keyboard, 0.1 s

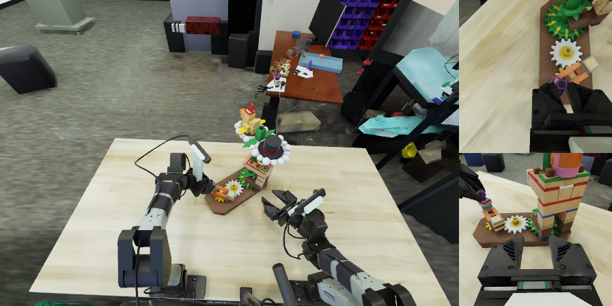R 182 734 370, -56 19 81, 82 0 57, 47. L -66 732 429, 57 71 42, 59 0 -81, 18. Camera 865, 2 78 63, 100 -2 0

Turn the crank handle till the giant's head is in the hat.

R> x1 L> w1 x3
